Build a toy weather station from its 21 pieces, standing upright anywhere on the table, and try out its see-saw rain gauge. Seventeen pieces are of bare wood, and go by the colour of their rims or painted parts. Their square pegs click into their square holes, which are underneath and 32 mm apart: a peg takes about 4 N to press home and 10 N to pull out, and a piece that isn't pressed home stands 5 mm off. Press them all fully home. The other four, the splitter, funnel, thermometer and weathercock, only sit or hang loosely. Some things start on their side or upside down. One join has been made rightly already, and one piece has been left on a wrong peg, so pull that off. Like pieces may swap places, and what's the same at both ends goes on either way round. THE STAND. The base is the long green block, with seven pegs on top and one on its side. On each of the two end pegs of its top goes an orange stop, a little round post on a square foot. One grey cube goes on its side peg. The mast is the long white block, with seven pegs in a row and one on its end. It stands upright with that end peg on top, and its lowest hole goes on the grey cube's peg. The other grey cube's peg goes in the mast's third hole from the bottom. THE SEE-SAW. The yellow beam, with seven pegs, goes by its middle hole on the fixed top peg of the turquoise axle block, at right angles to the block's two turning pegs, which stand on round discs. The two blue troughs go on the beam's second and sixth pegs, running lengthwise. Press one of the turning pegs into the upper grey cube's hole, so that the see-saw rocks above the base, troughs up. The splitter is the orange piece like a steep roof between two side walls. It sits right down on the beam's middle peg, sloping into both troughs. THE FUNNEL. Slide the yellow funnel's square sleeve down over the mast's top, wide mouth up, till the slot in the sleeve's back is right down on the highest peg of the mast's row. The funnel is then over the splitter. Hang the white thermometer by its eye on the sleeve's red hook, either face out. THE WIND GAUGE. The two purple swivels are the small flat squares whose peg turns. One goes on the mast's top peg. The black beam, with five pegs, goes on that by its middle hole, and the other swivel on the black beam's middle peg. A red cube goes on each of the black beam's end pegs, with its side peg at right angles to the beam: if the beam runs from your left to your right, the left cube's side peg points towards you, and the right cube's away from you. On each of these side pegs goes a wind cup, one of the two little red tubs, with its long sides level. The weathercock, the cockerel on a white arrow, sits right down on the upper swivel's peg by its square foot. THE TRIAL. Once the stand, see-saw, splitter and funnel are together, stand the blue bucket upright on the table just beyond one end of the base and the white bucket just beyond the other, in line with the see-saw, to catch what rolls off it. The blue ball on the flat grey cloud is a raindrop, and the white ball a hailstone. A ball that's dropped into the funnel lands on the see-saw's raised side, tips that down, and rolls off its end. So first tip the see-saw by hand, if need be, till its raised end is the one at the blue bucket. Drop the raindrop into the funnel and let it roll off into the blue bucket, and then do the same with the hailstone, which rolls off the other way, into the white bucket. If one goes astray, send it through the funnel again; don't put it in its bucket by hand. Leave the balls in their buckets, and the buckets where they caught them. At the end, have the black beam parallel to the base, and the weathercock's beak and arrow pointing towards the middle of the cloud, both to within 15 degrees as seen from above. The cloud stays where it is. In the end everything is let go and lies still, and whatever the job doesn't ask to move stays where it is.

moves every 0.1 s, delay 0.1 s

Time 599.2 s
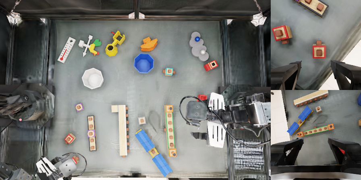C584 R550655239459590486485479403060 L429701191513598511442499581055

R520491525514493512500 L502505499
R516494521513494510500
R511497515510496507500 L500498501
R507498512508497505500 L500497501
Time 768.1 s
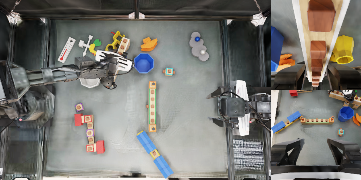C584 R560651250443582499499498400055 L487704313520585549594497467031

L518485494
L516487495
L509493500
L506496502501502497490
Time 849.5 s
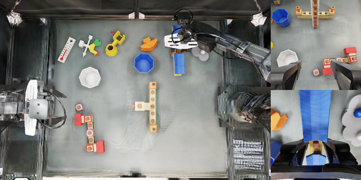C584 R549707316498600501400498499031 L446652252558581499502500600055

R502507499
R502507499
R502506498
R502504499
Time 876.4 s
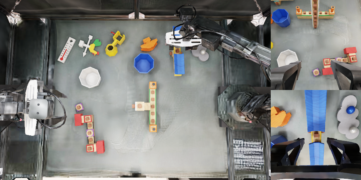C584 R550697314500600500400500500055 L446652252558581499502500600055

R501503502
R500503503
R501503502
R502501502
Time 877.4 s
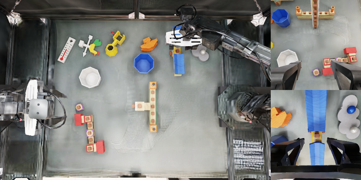C584 R550697315498600500400498501055 L446652252558581499502500600055

hold
hold
hold
R501508500499500499500
R500516501
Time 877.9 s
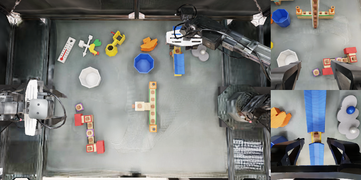C584 R550698315498600500400498501055 L446652252558581499502500600055

R500524500500499499500
R500527501
R500523501
R500517500
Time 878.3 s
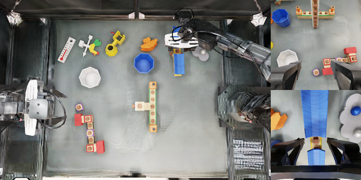C584 R550705315499600499400499501055 L446652252558581499502500600055

R500509500500499500463
R500504500500499500463
R500501500500499500476
R500501500500500500487
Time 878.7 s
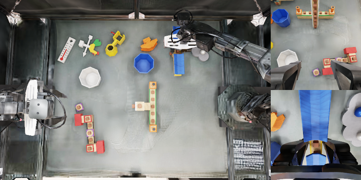C584 R550708315499600500400499500031 L446652252558581499502500600055

R501501500500500500487
R500501500500500500487
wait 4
R497490503501500501490
R494479506503500502490
R495470505503500502490
R494463505503500503490
R497479501501500501490
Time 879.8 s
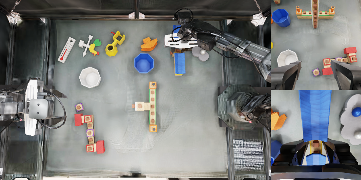C584 R550705315499600500400499500031 L446652252558581499502500600055

R500495498499500500490
R500504499
R499508500
R500506499
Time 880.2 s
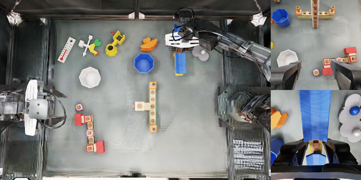C584 R550703315499600499400499500031 L446652252558581499502500600055

hold
hold
R499498501
hold
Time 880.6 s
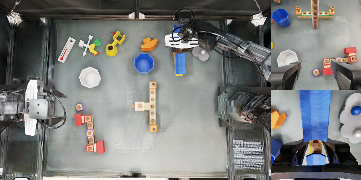C584 R550705315500600499400500500031 L446652252558581499502500600055

R499498501
R499498501
R499498501
R499498501
R498498501
R499498501
R499498501
R499498501
R498501501502500500490
R498504502
R498506501503501500490
R498508500
R499510498
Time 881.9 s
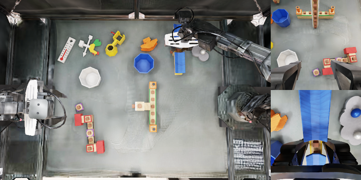C584 R550705316499600501400499500031 L446652252558581499502500600055

R501512494
R501509494
R501508493
R501506494
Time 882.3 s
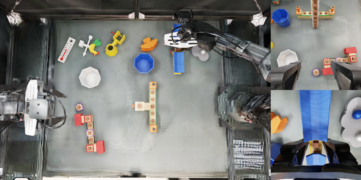C584 R550707317498600503400498501031 L446652252558581499502500600055

R502506494
R502506494
R502505494
R501504495
R501503497
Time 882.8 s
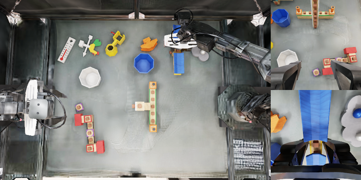C584 R550707316499600502400499501031 L446652252558581499502500600055

hold
hold
hold
hold
R500499500500500500525
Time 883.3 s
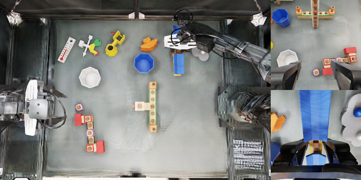C584 R550708316500600502400500501031 L446652252558581499502500600055

R500499500500500500525
R500500500500500500518
hold
hold
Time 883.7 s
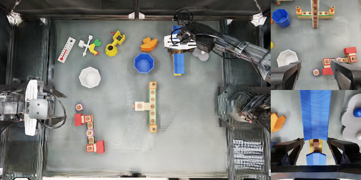C584 R550708316500600502400500501055 L446652252558581499502500600055

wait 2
R497490503502500502500
R494480505503500503500
R495472504502500503500
R495467504
R496469503
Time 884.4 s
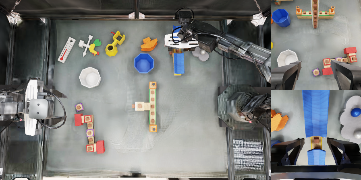C584 R550703316499600503400499501055 L446652252558581499502500600055

R499472502500500501500
R499478502499500501500
R500484502499501500500
R500496502499501500500
